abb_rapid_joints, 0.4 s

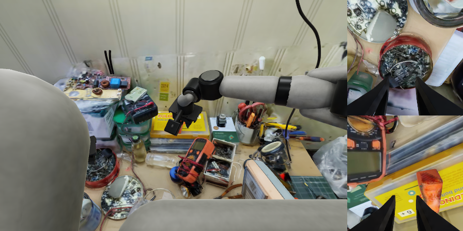R joints -57 21 -72 -90 -36 2 -76, 497 23 190, 10 -4 -99, 49 87 2, 25. L joints -41 90 -62 -114 -57 -40 -38, 341 346 177, 4 2 -100, -31 95 0, 33. Torso joints 560. Base. Camera 64 62 681, 70 1 -72, 0 -100 -1
T_ROB_R: MoveAbsJ [-57.5,21.1,-71.8,-90.3,-36.1,2.0,-75.5], vmax, fine, tool0;
T_ROB_R: g_MoveTo 24.7;
T_ROB_L: MoveAbsJ [-41.4,89.9,-61.6,-114.4,-56.8,-40.1,-38.3], vmax, fine, tool0;
T_ROB_L: g_MoveTo 32.8;
Set_torso [560.0];
Set_base [0.0,0.0,0.0];

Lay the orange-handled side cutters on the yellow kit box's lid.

T_ROB_R: MoveAbsJ [-55.9,34.4,-86.4,-117.1,-36.3,46.6,-74.7], vmax, fine, tool0;
T_ROB_R: g_MoveTo 25.8;
T_ROB_L: g_MoveTo 33.5;
